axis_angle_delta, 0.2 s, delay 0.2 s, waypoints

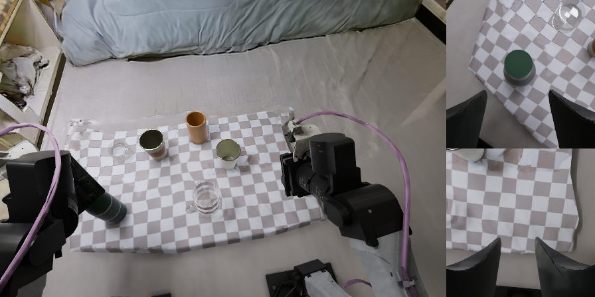R 247 -222 213, 67 7 -74, 11 -99 0, 37. L 262 284 273, 63 45 -63, 58 -81 0, 70. Camera 57 -17 755, 48 -8 -87, -16 -99 0

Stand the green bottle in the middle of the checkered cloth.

right rotation: -0.35 -0.93 -0.14 0.5
left position: 2.3 1.6 -3.1; rotation: 0.07 0.56 -0.83 0.6; gripper: 7.0
